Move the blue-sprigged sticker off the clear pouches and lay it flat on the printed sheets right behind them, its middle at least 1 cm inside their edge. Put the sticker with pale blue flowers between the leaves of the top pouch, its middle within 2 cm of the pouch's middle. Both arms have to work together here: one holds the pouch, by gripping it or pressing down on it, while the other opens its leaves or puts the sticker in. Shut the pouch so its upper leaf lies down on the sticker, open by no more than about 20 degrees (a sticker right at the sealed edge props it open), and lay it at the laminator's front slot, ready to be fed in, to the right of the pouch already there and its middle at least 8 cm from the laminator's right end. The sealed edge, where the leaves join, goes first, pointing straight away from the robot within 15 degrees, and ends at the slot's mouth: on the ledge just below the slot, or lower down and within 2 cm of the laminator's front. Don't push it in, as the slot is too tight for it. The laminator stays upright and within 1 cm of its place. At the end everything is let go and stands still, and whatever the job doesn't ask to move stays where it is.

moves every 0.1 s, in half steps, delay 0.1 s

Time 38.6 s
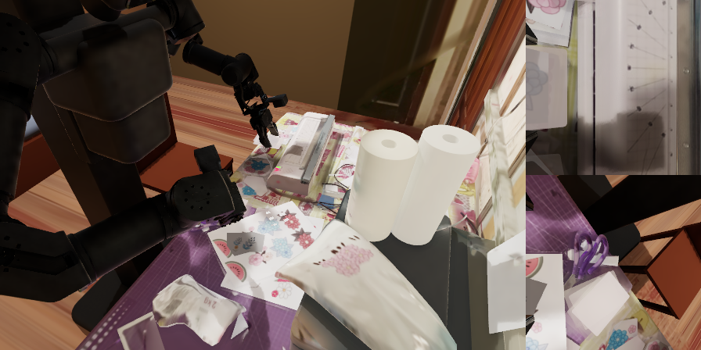C540 R468651393476582552591500542089e413587316 L510679513542589485465501406076e419588540

L506534496
L510538494
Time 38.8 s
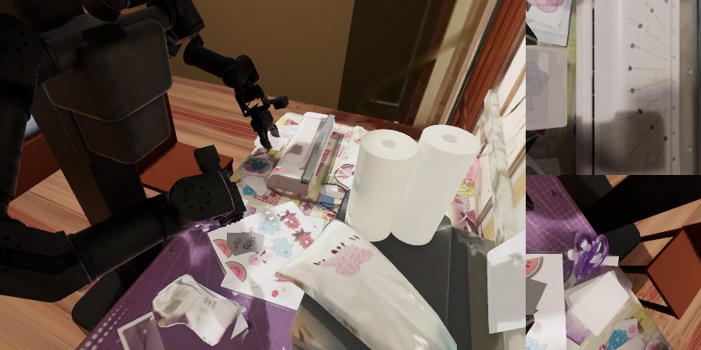C540 R468651393476582552591500542089e413587316 L510682513542589485465501406076e420589540

L508534494
L506524494
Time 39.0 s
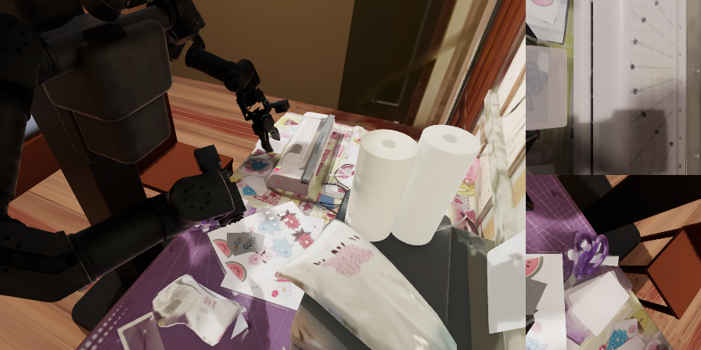C540 R468651393476582552591500542089e413587316 L511685512542589485465500406076e422591539

L502512496500500500514
L500506498500500500507
